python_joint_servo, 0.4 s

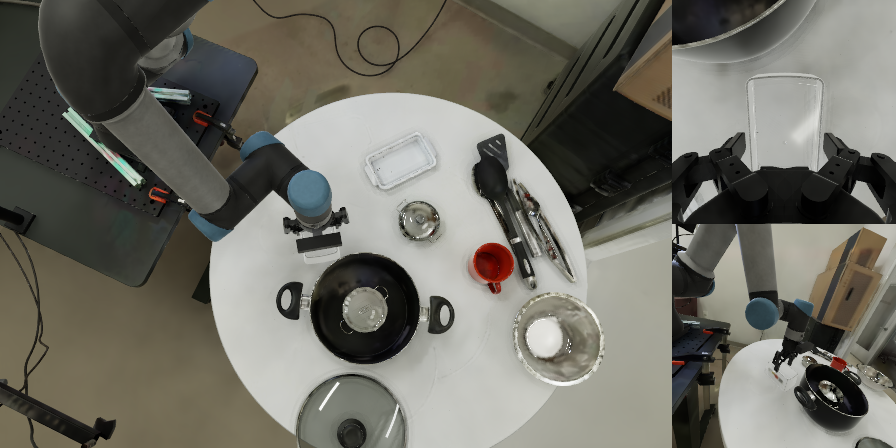R joints -200 -59 128 -159 -90 36, 476 -30 65, 0 0 -100, -83 -56 0, 85. Camera 624 -240 1179, -10 21 -97, 91 41 0
arm.servo_j([-3.490, -1.033, 2.241, -2.781, -1.570, 0.624])
arm.gripper.move(0.085)

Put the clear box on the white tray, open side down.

arm.servo_j([-3.490, -1.014, 2.241, -2.799, -1.571, 0.624])
